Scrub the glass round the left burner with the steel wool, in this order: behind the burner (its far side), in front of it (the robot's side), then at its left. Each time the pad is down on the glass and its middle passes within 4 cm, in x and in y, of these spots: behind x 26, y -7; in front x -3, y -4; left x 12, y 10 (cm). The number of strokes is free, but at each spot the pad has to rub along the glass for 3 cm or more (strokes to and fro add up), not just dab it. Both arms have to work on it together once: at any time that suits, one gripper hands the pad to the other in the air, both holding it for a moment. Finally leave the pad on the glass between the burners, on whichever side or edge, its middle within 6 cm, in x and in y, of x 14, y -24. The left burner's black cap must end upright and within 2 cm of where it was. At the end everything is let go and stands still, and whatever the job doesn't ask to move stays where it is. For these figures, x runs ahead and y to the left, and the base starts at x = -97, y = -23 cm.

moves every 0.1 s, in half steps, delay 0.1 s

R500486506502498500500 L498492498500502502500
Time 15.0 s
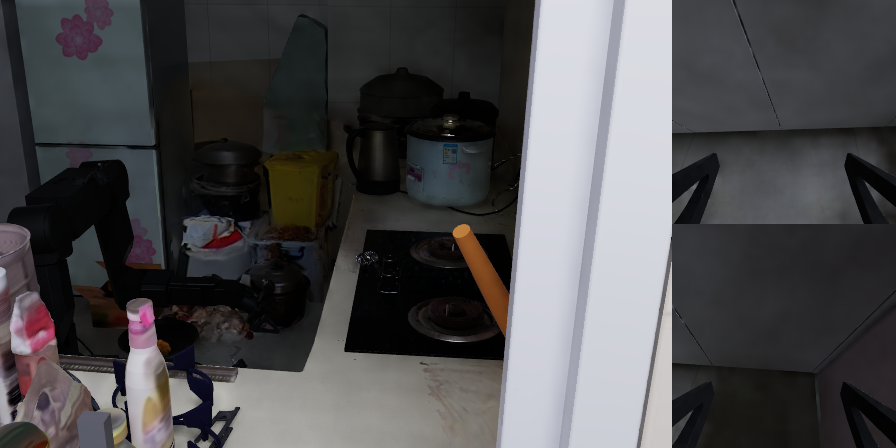C520 R450761629584552485492485402099e332739632 L455766762582557502493514401099e339739778

R501472510504496498500 L498482496498504502500
R502432526508492493500 L497456492498510502500
R500404534510490495500 L494434494498516506500
R503380540509488491500 L494408496498520506500
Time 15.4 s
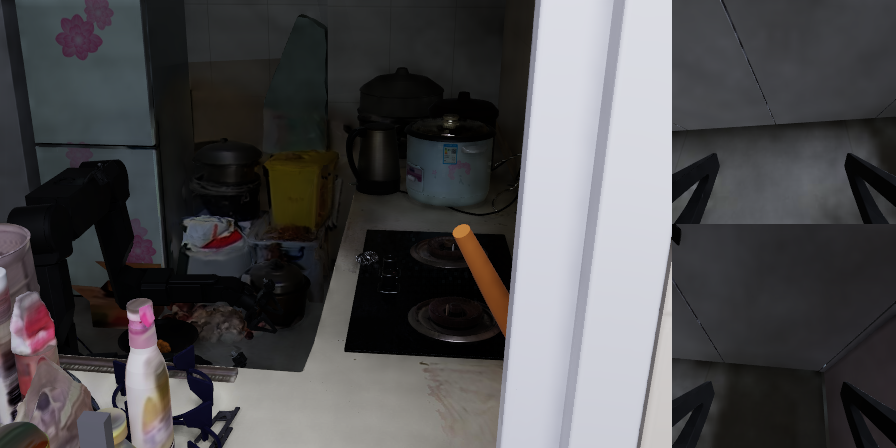C520 R449754635583555492497491400099e332739632 L453763760578563495485511402099e340739780

R505370540509488487500 L494396494498522504500
R511362541511488487500 L500384494498522502500
R515358541511488487500 L500384496498520502500
R517360543509488487500 L498388494498518504500
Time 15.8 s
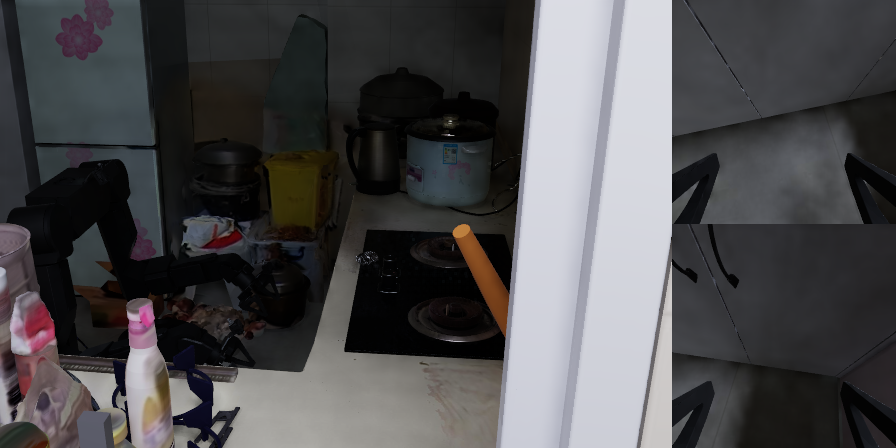C520 R448730644584555505507499400099e338738633 L449744757567571479466505406099e345735788

R517364547509488489500 L493392490498516506500
R522368553509488489500 L489394487500514506500
R526368558507488489500 L485396485503512508500
R528372560508488493500 L481398481503508510500e565464536
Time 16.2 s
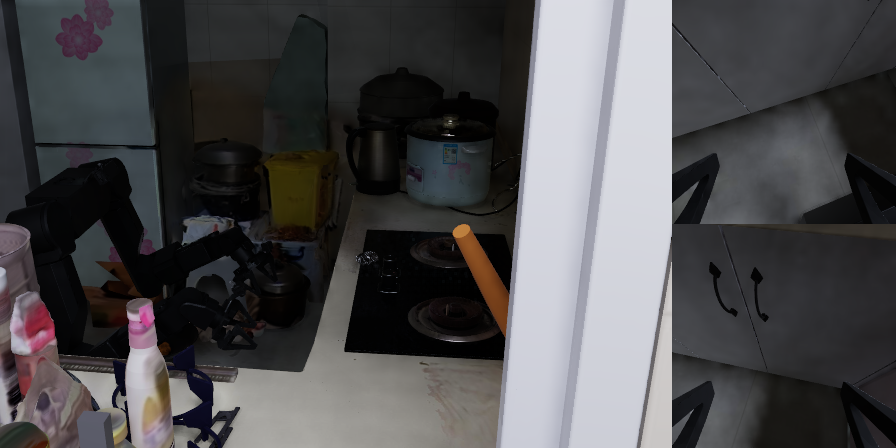C520 R451709652583555514514504401099e353734634 L444727754556579473458499409099e357726798

R530374562506486494500 L480400475505506510500e584398621
R536374562504488494500 L472406472513506511500
R536380562504488498500e613436504 L465414482523506512500
R538382562502488500500e617414474 L460414469517506515500
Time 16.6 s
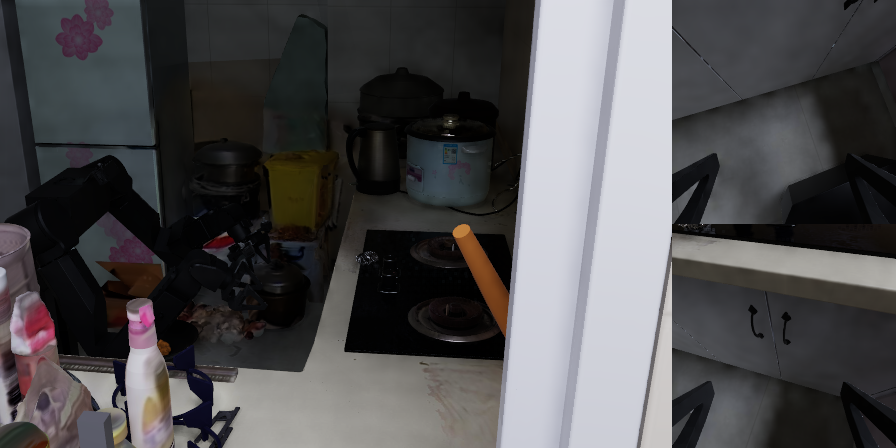C520 R456689662581554521521507402099e371724633 L441712751547585476461496408099e372704813

R542390553496488502500 L455422463517504517500e615278544
R540394535490488507500 L456422469519502517500e599284511
R539396517483492509500e593288366 L458422477519500517500
R537388510483492511500 L460424474515498517500
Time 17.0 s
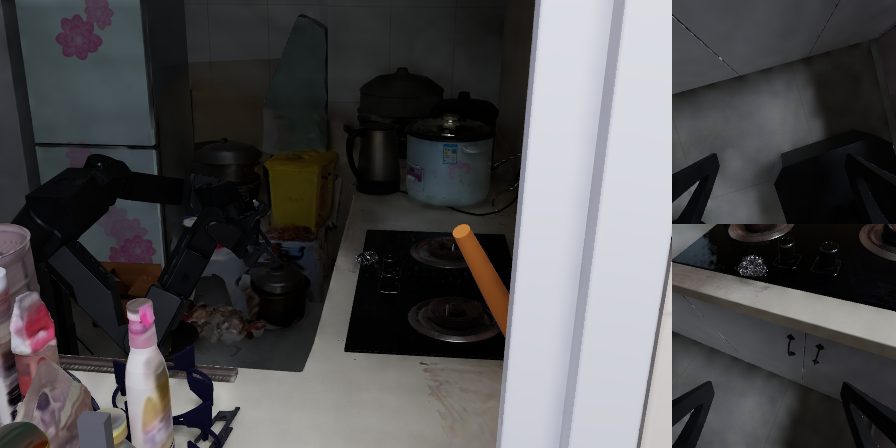C520 R462665675573561532533509406099e393690617 L431694744531594486465497406099e393659819

R533388512483490515500 L460424473513496519500
R530390492483492521500e527282452 L466418472513498517500e527346454
R526390474481492523500 L472414478513498515500
R527392454479496523500 L481414487511494513494
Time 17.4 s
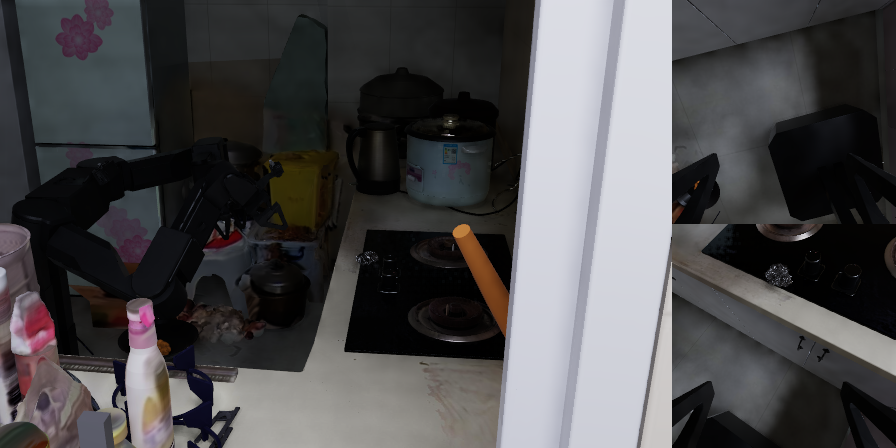C520 R463646678558574534544506410099e400654608 L424681740518598493467499405099e398634813

R523400460484494527500e468304494 L483416487507490518494
R524436462489504513500 L500446496505490508500
R526468462496514498500 L512476499504494496500
R513508481500506502500 L504506502
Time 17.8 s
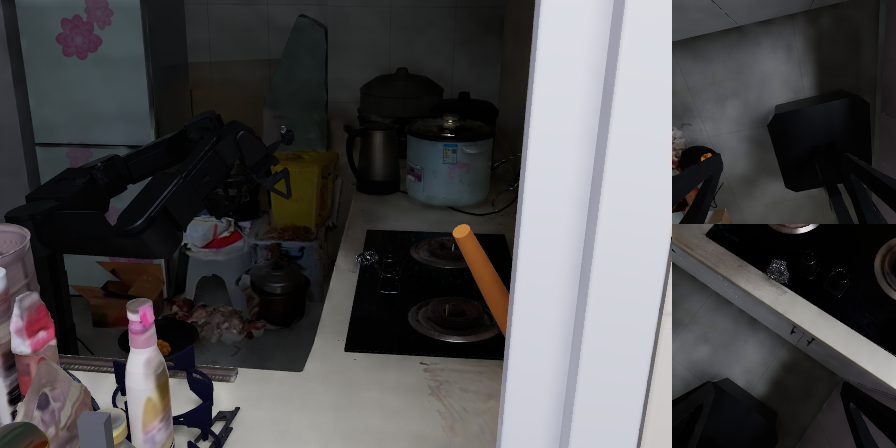C520 R465632675548582530548505412099e397627607 L421670738510599496472500404094e396618809

R509512487 L502506500
R509508487
R509508489
R507508489
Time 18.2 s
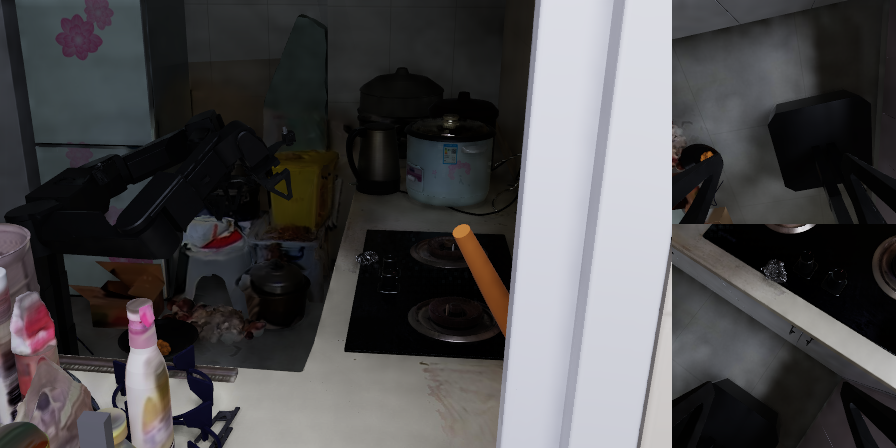C520 R466633674547583530547505412099e396627607 L421670738510599497472500404094e397618809

R505506492
R502502494
hold
hold
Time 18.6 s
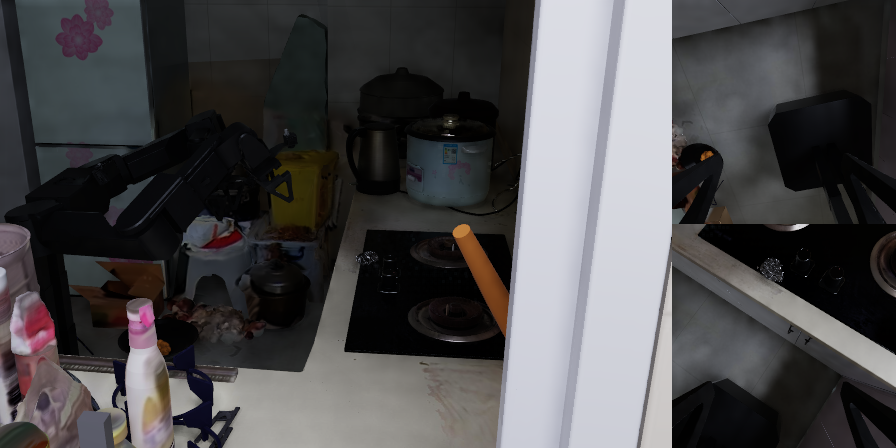C520 R466634673547583529546505411099e397628606 L421670738510599497472500404094e397618808

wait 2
B505499501
B510498501
B515497500
B518496500
B520495500
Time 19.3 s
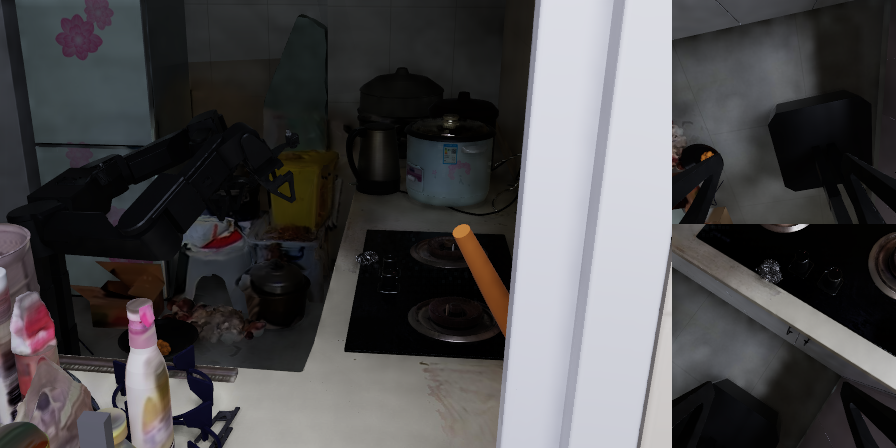C520 R469634673548583529546505411099e399628606 L424670738510599497472500404094e399618808

B520495500
B520495500
B520495500
B520495500
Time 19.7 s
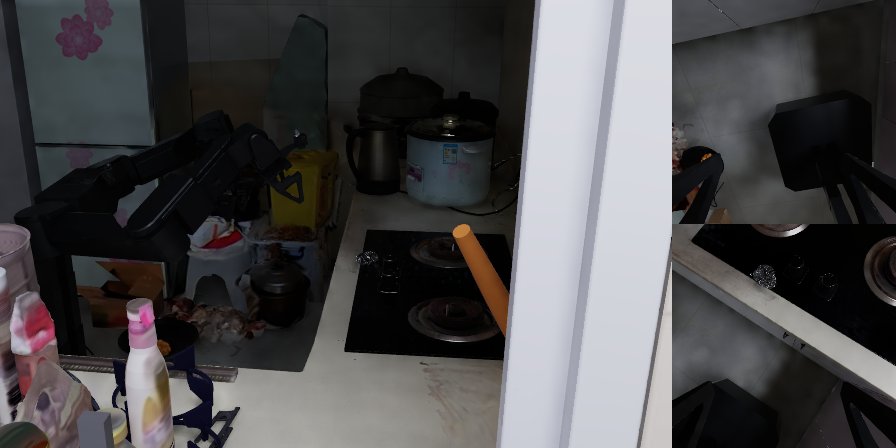C520 R474634671548583529546505411099e404628604 L429670736510599497472500404094e405618806

B520495500
B520495500
B520495500
B520496500
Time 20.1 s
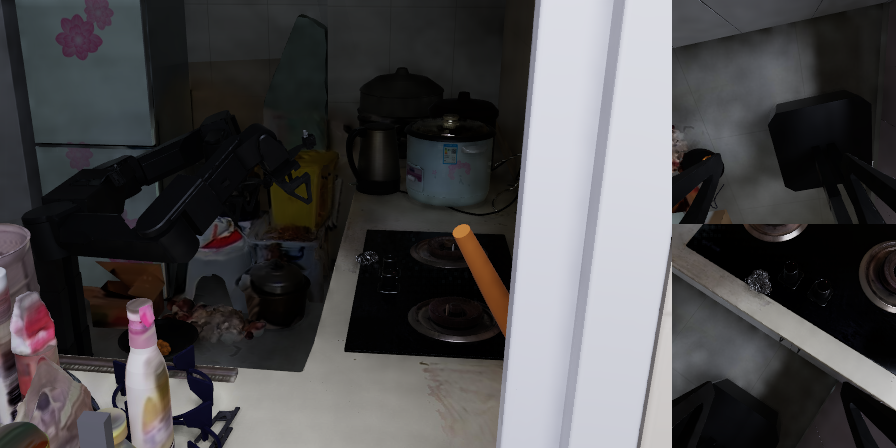C520 R478634670548583529546505411099e409628603 L434670735510599497472500404094e409618805

B520496500
B519496500
B519495500
B519495500
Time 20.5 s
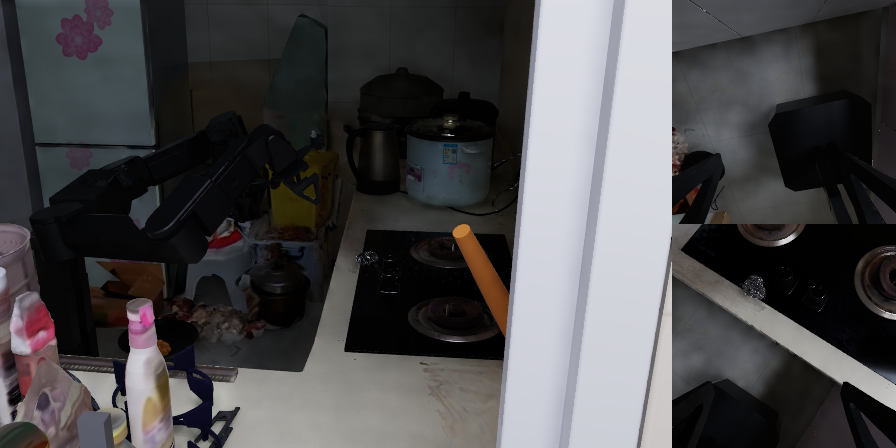C520 R484634669548583529546505411099e414628602 L439670733510599497472500404094e415618804

B520495500
B520495500
B520495500
B520495500
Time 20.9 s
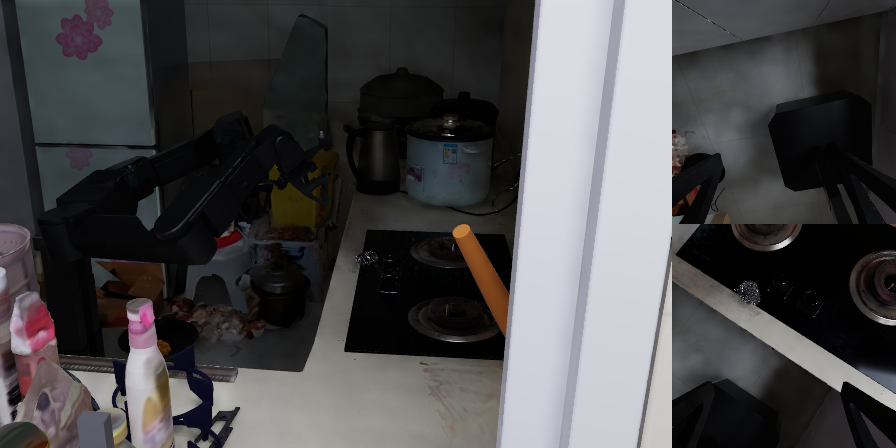C520 R488634667548583529546505411099e418628600 L443670732510599497472500404094e419618802

B520495500
B520495500
B520495500
B520495500
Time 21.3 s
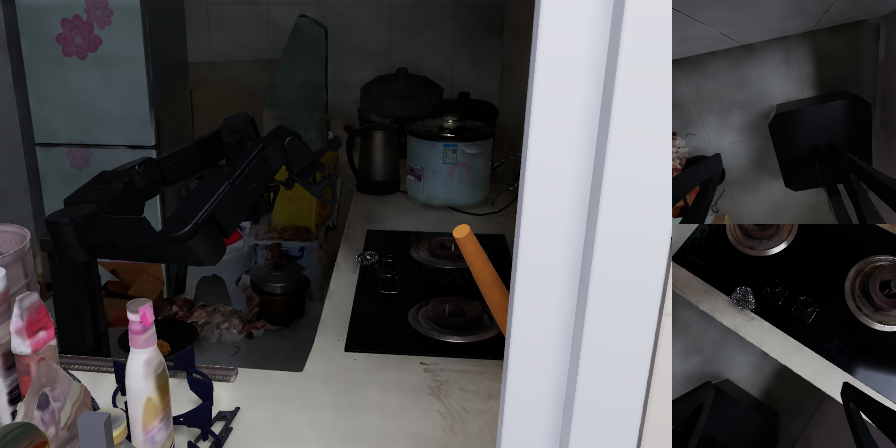C520 R494634666548583529546505411099e424628599 L449670731510599497472500404094e424618801

B519495500
B519495500
B519495500
B520495500
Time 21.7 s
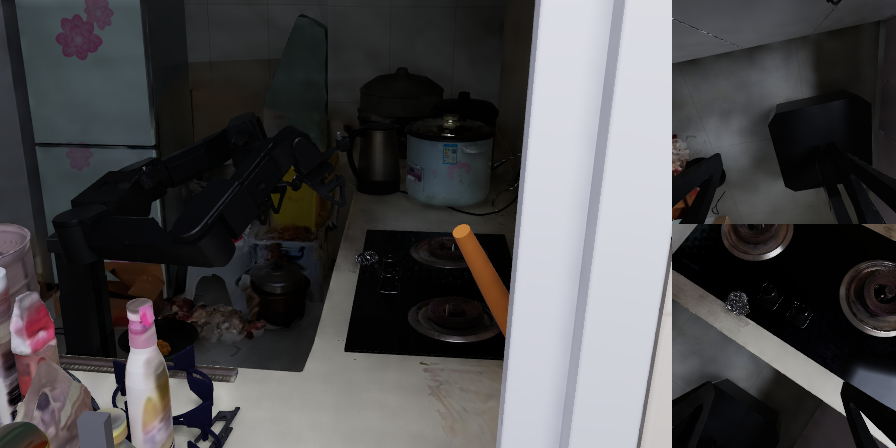C520 R498634664548583529546505411099e428628598 L453670729510599497472500404094e429618800

B520495500
B520495500
B520495500
B520496500
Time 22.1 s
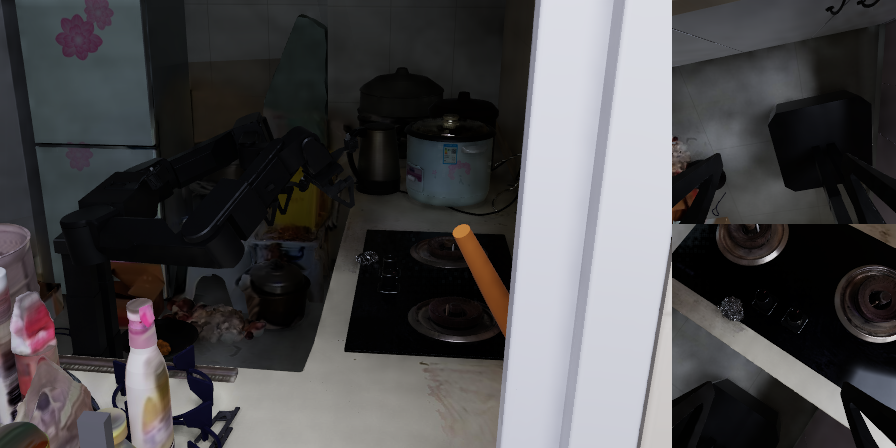C520 R503634663548583529546505411099e433628596 L458670728510599497472500404094e433618798

B520496500
B520496500
B520495500
B520495500
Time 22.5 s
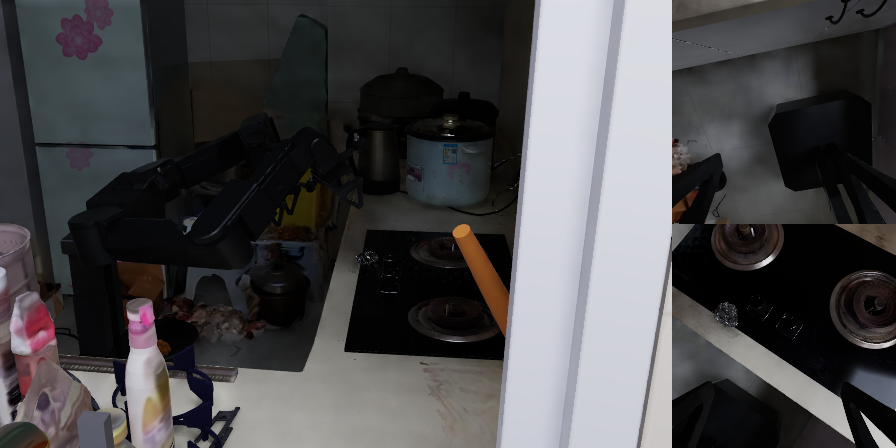C520 R508634662548583529546505411099e438628595 L464670727510599497472500404094e439618797

B519495500
B519495500
B519495500
B520495500
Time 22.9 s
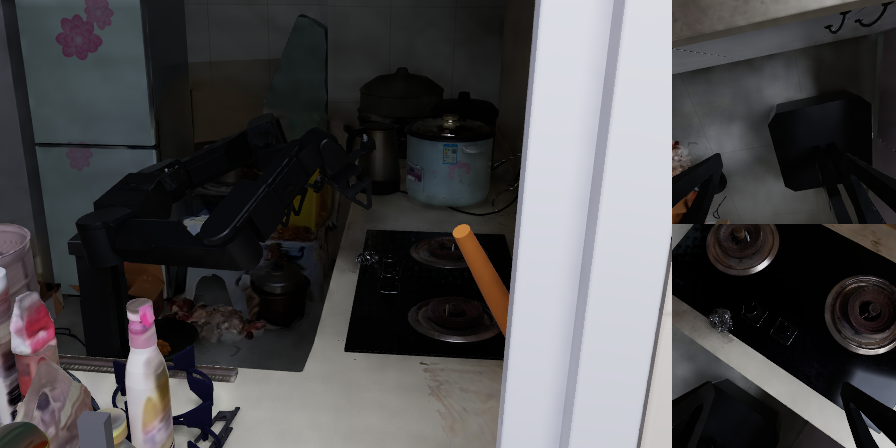C520 R513634660548583529546505411099e443628593 L468670725510599497472500404094e444618795

B520495500
B520495500
B520495500
B520495500
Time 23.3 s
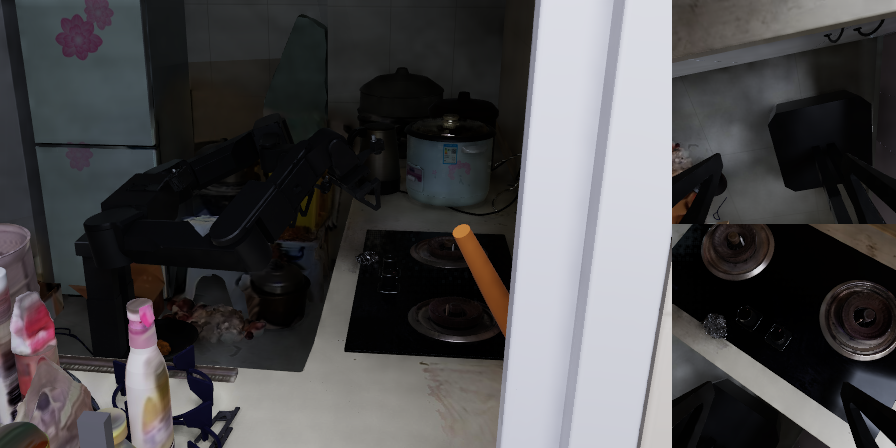C520 R518634659548583529546505411099e448628592 L473670724510599497472500404094e449618794

B520495500
B520495500
B520495500
B520495500
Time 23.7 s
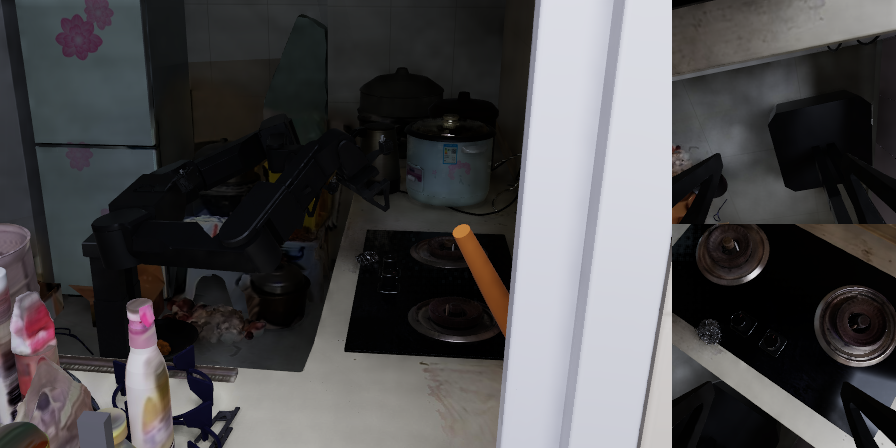C520 R522634658548583529546505411099e453628591 L478670723510599497472500404094e453618793

B520495500
B519495500
B519495500
B519495500
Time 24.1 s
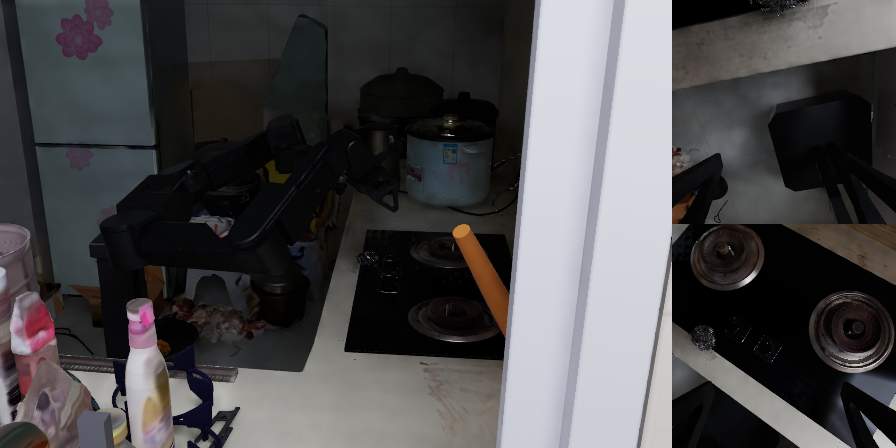C520 R527634656548583529546505411099e457628589 L483670721510599497472500404094e458618791

B520496500
B520496500
B520496500
B520495500
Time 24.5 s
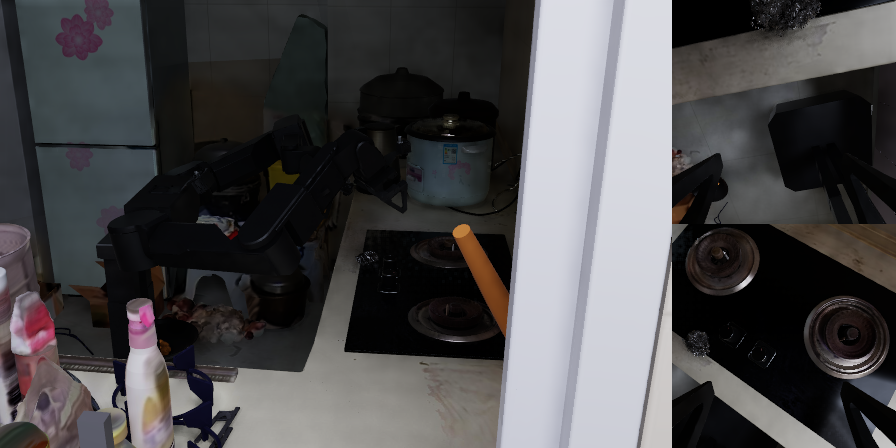C520 R532634655548583529546505411099e462628588 L487670720510599497472500404094e463618790

B520495500
B520495500
B520495500
B520495500
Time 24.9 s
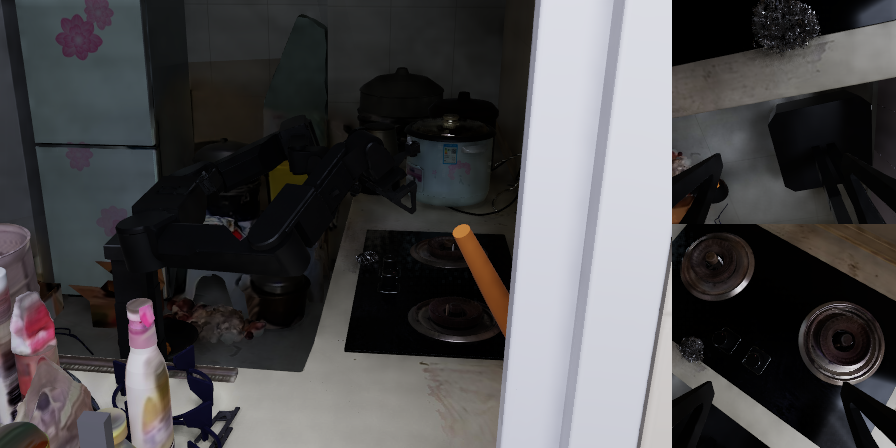C520 R537634654548583529546505411099e467628587 L492670718510599497472500404094e468618789

B520495500
B520495500
B520495500
B520495500
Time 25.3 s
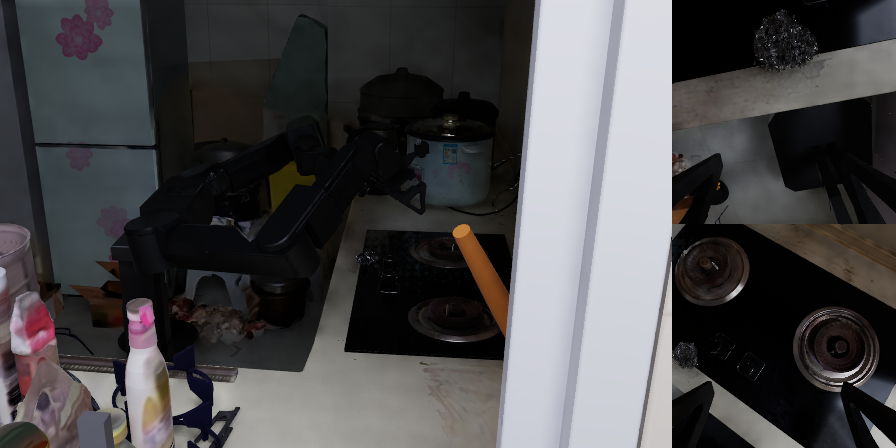C520 R543634652548583529546505411099e473628585 L498670717510599497472500404094e473618787

B520495500
B519495500
B519495500
B519495500
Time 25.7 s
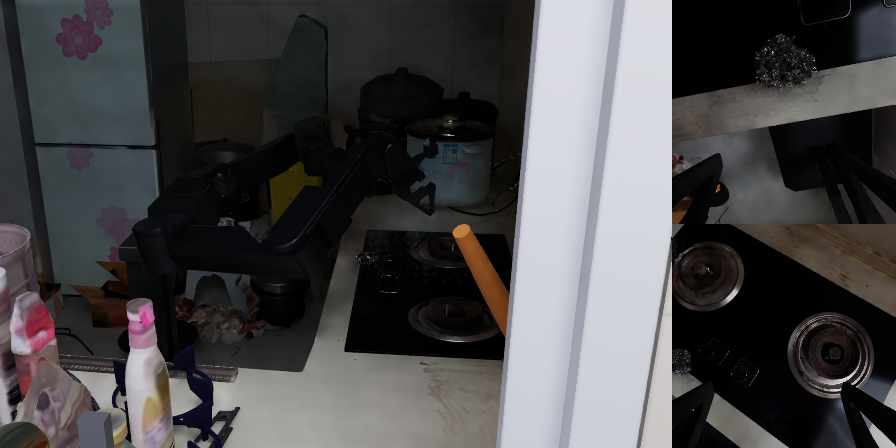C520 R547634651548583529546505411099e478628584 L503670715510599497472500404094e478618786

B520495500
B520495500
B520495500
B520495500
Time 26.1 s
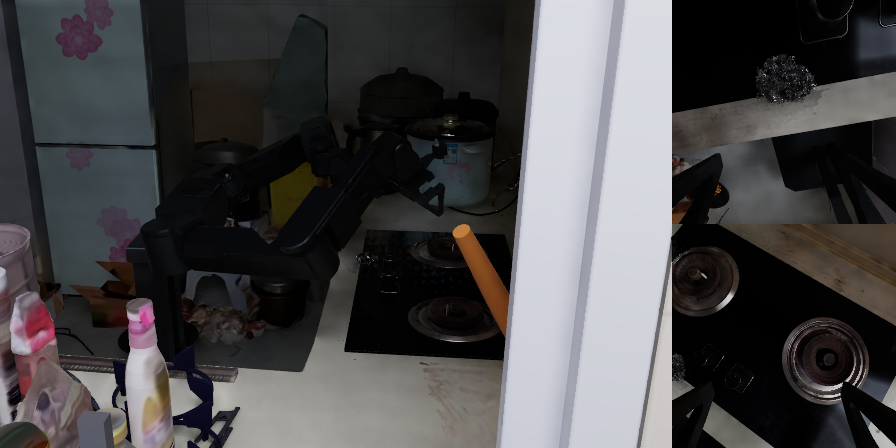C520 R552634649548583529546505411099e482628583 L507670714510599497472500404094e482618785

B520496500
B520496500
B520496500
B520495500
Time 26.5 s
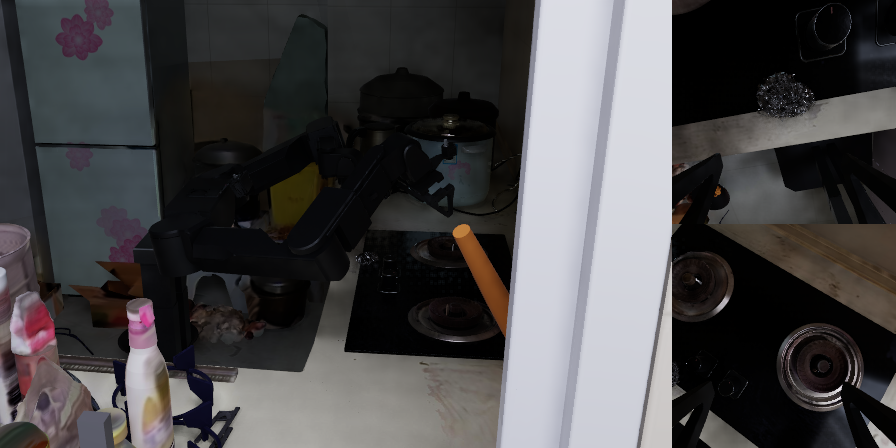C520 R557634648548583529546505411099e487628581 L513670713510599497472500404094e488618783

B520495500
B519495500
B519495500
B515496500
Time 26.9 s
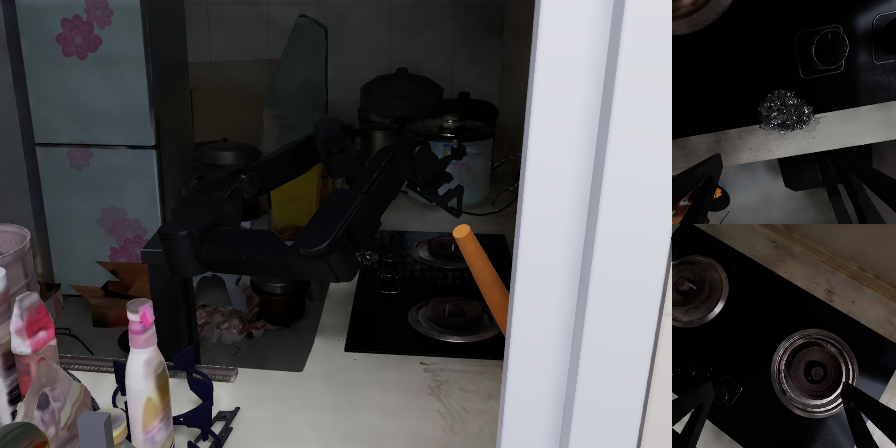C520 R562634647548583529546505411099e492628580 L517670711510599497472500404094e492618782

B510497500
B505498500
hold
hold
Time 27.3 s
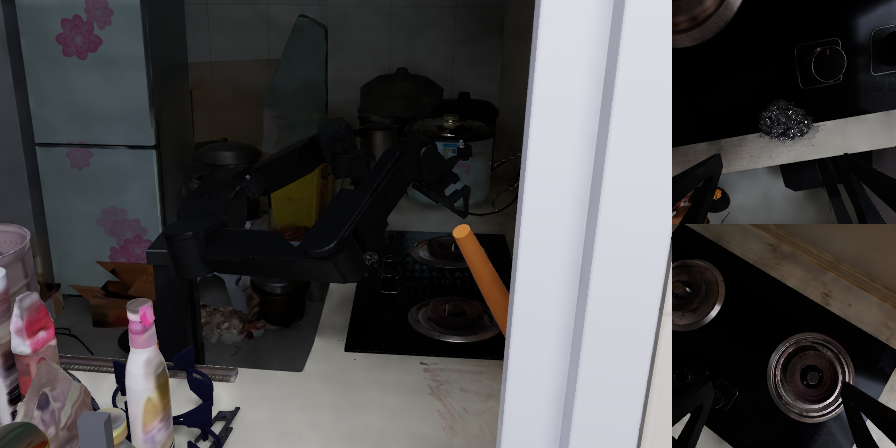C520 R564634646548583529546505411099e494628579 L519670711510599497472500404094e495618781

hold
L500524498500506506500
L498548498503512510500
L498570498503512516500
L498566500505512514500e511512491
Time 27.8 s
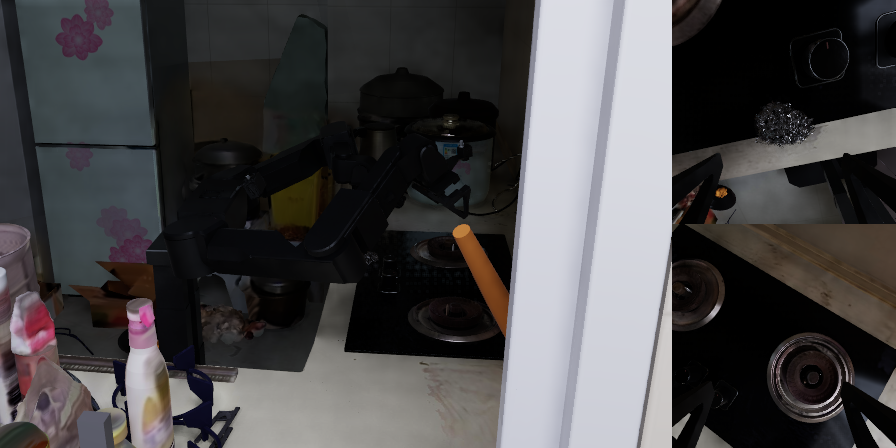C520 R564634646548583529546505411099e494628579 L518680710503600498464499407094e496621781

L502546500503506510500e503492490
L502530504
L506524498
L498530498
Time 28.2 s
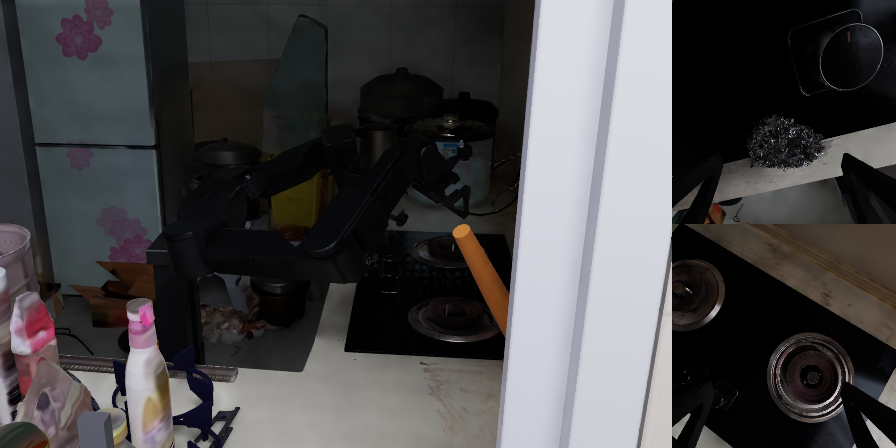C520 R564634646548583529546505411099e494628579 L520686710501600499463499407094e498623780

L492532499e503492490
L494520498e501482488
L500508502
L502506498
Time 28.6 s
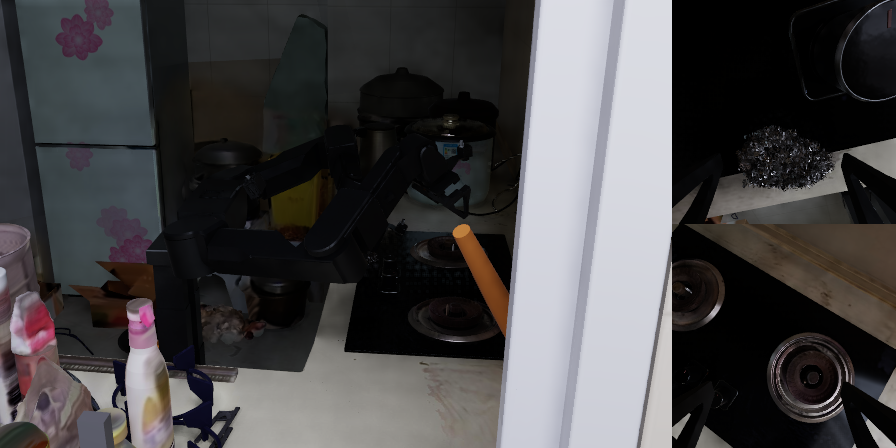C520 R564634646548583529546505411099e494628579 L519691711499600499463499407094e499623779

L498512498
L498516498
L496520498
L496514498
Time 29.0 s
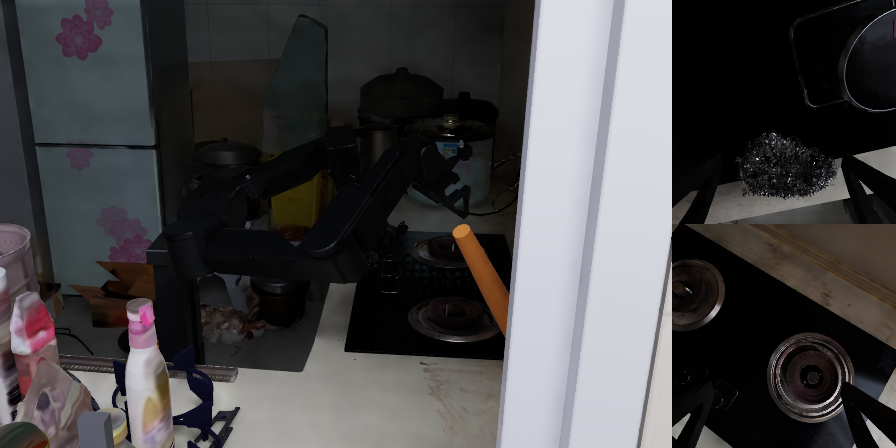C520 R564634646548583529546505411099e494628579 L519694711499600499463499407094e499624779

L496506496
L496502496
L496502496
L496502498
L496502498
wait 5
L498502500500502500460
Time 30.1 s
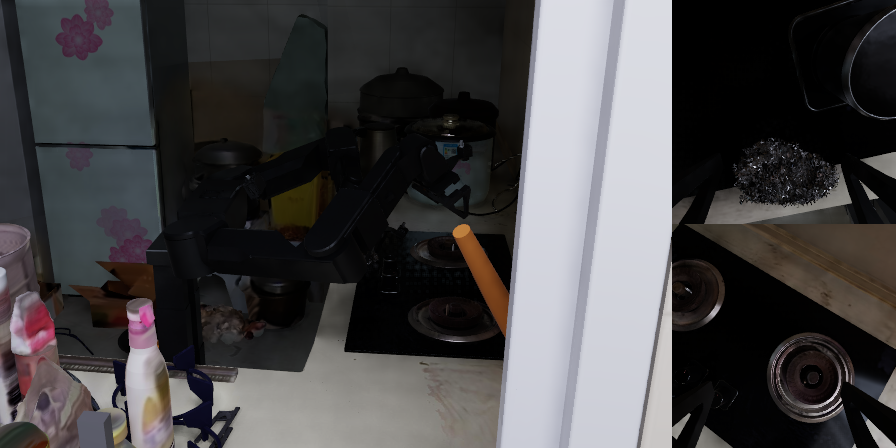C520 R564634646548583529546505411099e494628579 L519694710500600499463499407086e499624778

L498500500500502500460
L498500500500500500460
L498500500500500500460
L500500500500500500460
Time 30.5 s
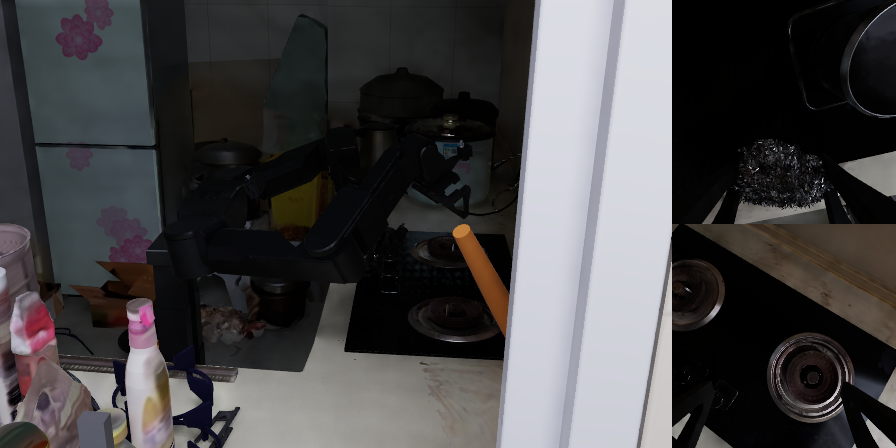C520 R564634646548583529546505411099e494628579 L519694710500600499462499407057e499624778

L500500500500500500460
L500500500500500500460
L500482500
L500464500
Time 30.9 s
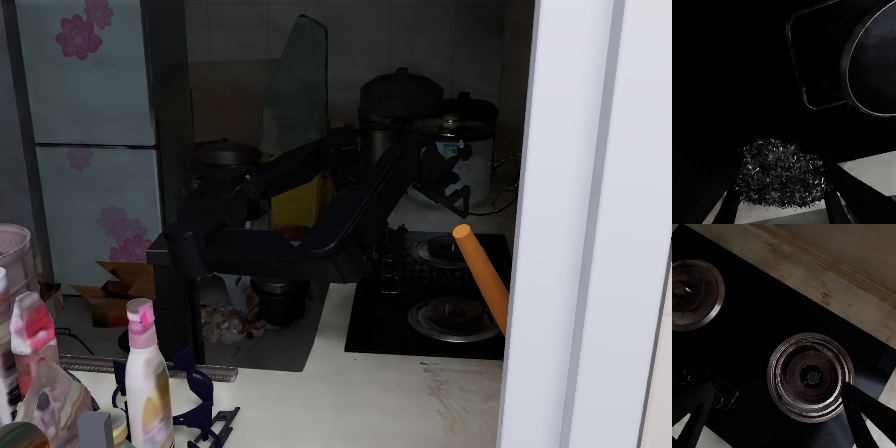C520 R564634646548583529546505411099e494628579 L518694710499600500462499407057e499623778

L506436498
L508420497
L512444495498498494490
L514474497498496496490
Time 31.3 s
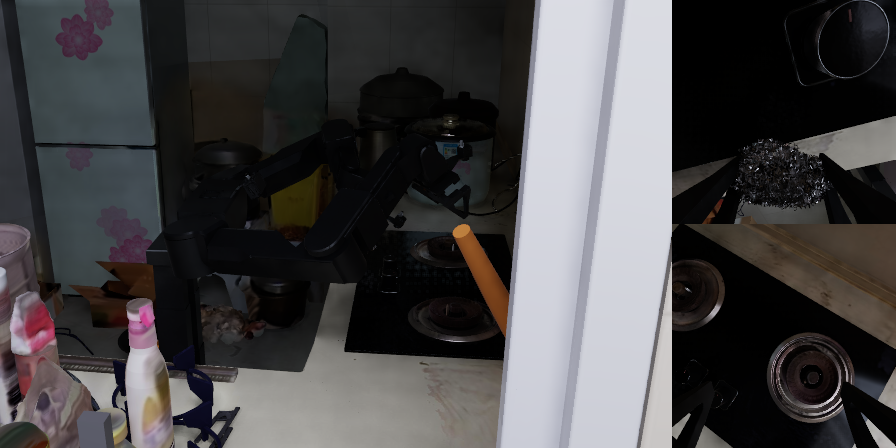C520 R564634646548583529546505411099e494628579 L518683711500600500461500408057e496618779

L508494497
L510494497
L508494497
L508494497
L506496498
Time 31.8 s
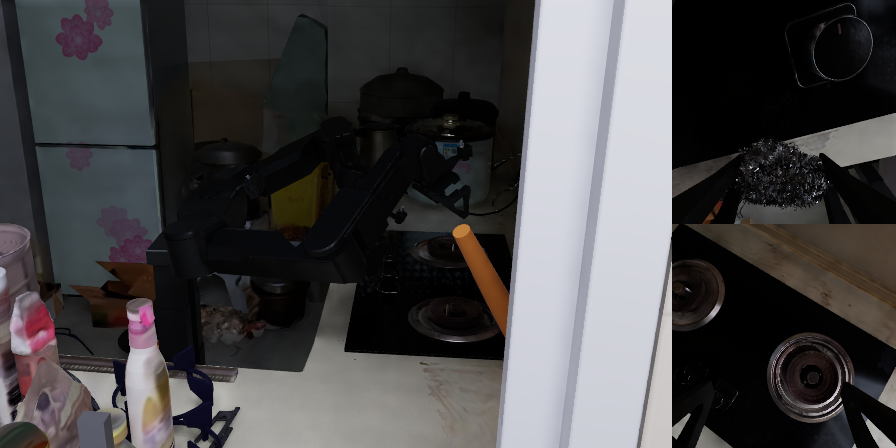C520 R564634646548583529546505411099e494628579 L518683710500600500462500408056e496617779

L504496498
L502496500
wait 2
L502486500
L502472500
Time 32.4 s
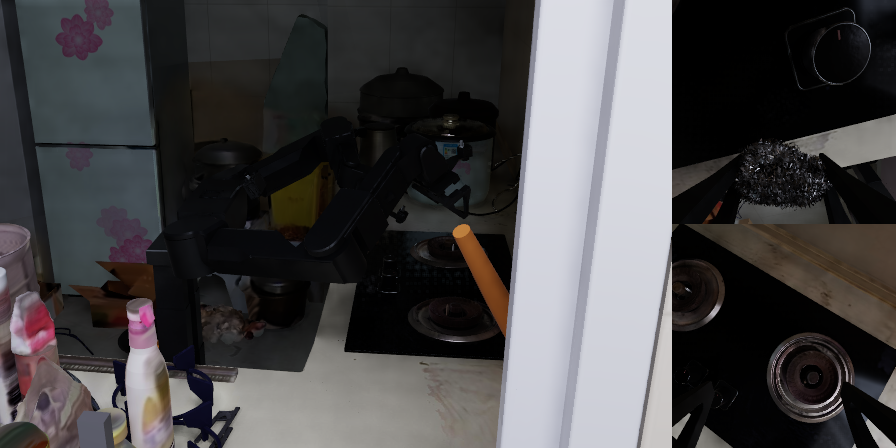C520 R564634646548583529546505411099e494628579 L518681710499600500462500407056e495616779

L536468500495500490490
L564476500493500484490
L569486506495496486490e492482499
L569494508495496488490e496484494
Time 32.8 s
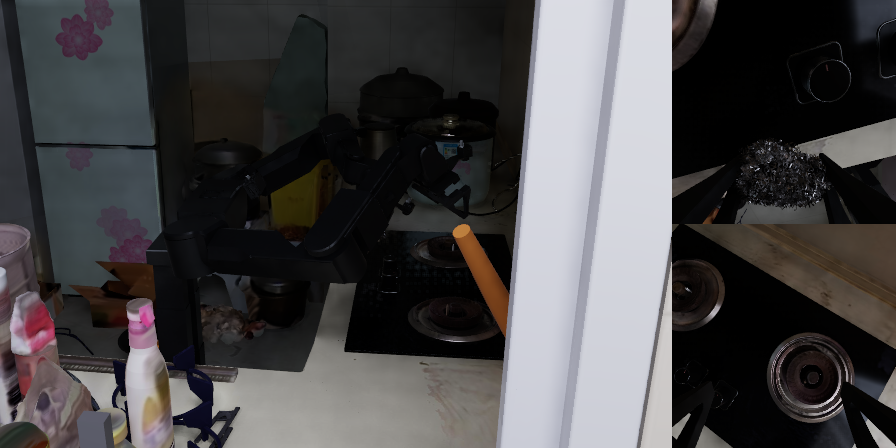C520 R564634646548583529546505411099e494628579 L529676709507600495460498408056e495614778

L573496511497496486490
L579502509497496484490
L547508507499498492490
L547514507498498494490
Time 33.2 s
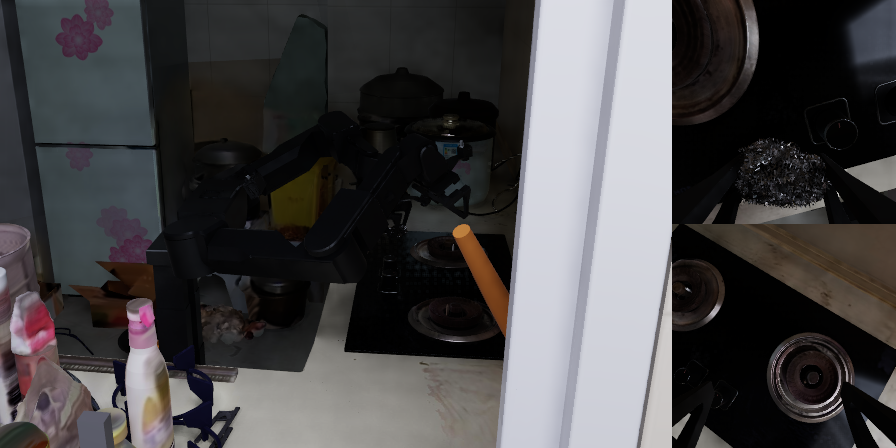C520 R564634646548583529546505411099e494628579 L541675710516598492461499408056e495614778

L563512506497500488490
L579512509495496488490
L549510507498496494490
L551510507497496492490
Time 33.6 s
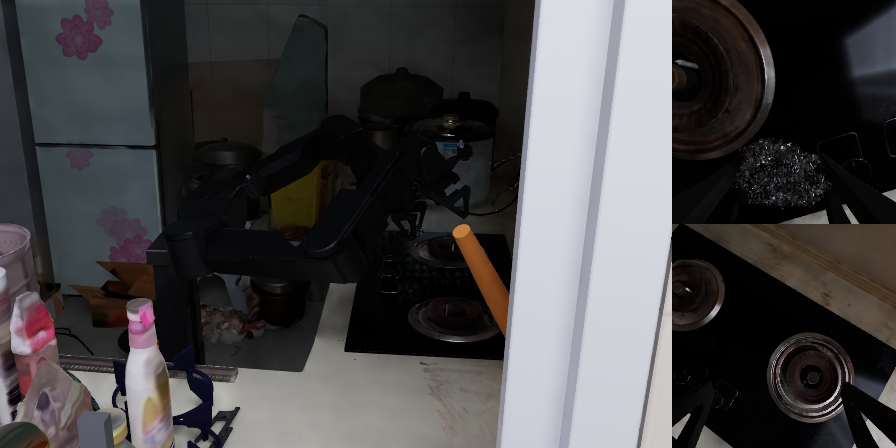C520 R564634646548583529546505411099e494628579 L553675710523597488461499408056e497616777

L562508504497500486490e511510489
L577510507495498486490e517516485
L549510509500498494490
L549512511500496494490
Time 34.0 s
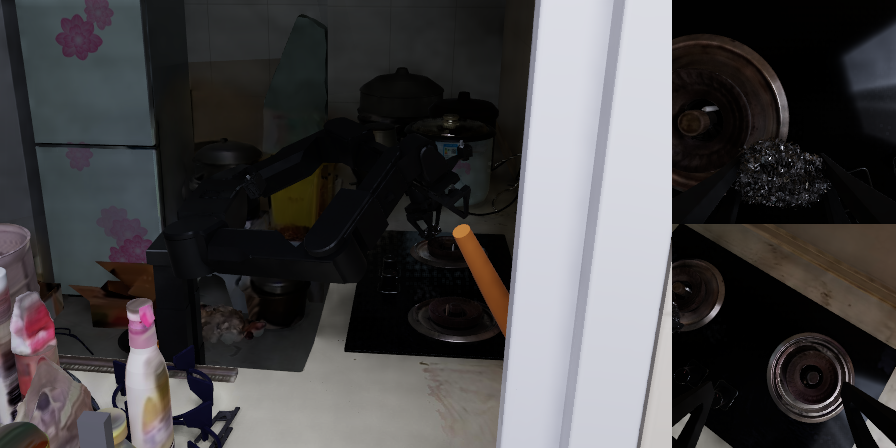C520 R564634646548583529546505411099e494628579 L563675710531594485461498408056e499618775

L562508504497500488490
L577512507495496486490
L549512509497496492490
L549506507497498492490
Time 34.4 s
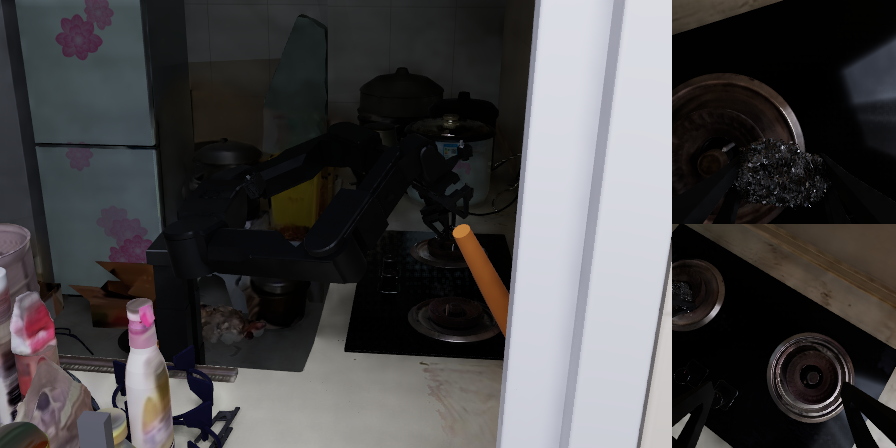C520 R564634646548583529546505411099e494628579 L575676711538591483461499408056e502621772

L564502502495500486490
L578506505495496486490e525538480
L547512509500496494490e517532491
L547512507494498494490
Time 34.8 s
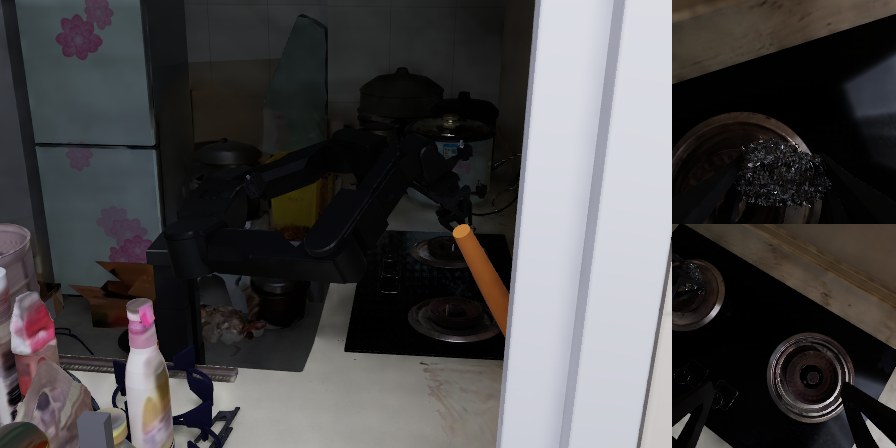C520 R564634646548583529546505411099e494628579 L587676710546586479460499408056e505625768

L562504504495500488490
L579504509495496486490
L549510507497496492490
L547522511497496490490
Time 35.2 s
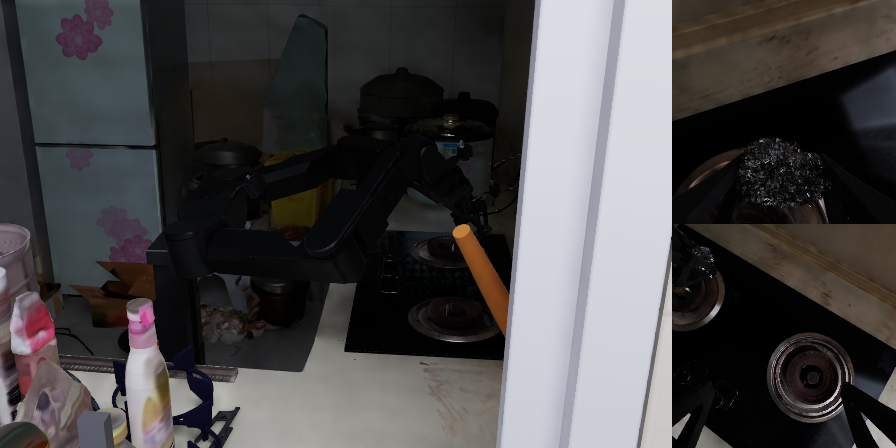C520 R564634646548583529546505411099e494628579 L599675710553581476460499408056e509629764

L559530508495500484490
L565542508495496486490
L539556509497496492490
L515554509498498494490e508546503
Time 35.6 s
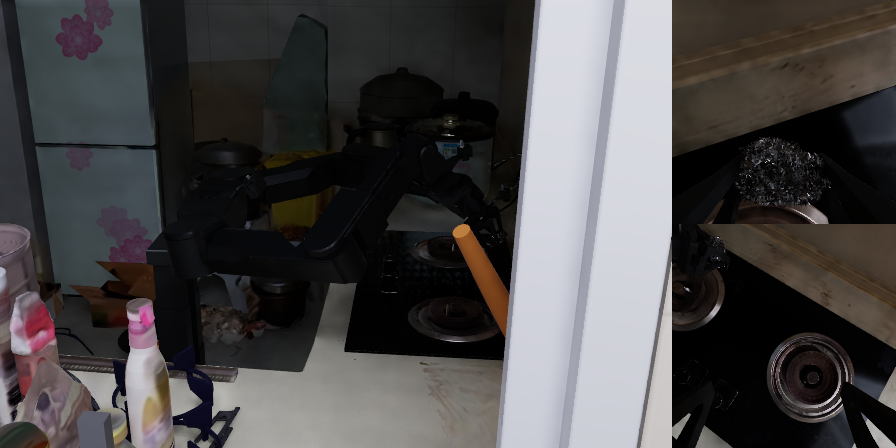C520 R564634646548583529546505411099e494628579 L608681710560575473460499408056e511634761

L503548508e503542512
L496544502498500498490
L501534508
L497524508
